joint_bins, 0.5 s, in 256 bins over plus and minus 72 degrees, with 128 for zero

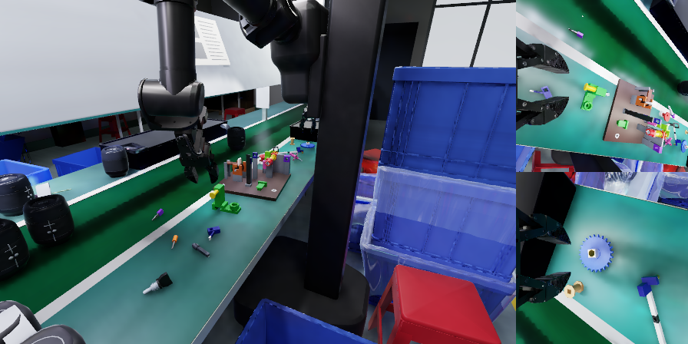R joints 53 -52 -39 -79 68 -40 33, 118 -694 108, 14 -23 -96, 91 41 3, 51. L joints 25 113 -61 -102 37 -42 -2, 145 421 193, 24 -52 -82, -91 -42 0, 44. Camera -341 1039 533, 40 -83 -38, -90 -43 0

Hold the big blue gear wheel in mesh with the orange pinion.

126 128 129 130 133 124 126 128 128 128 128 128 128 128 128 110
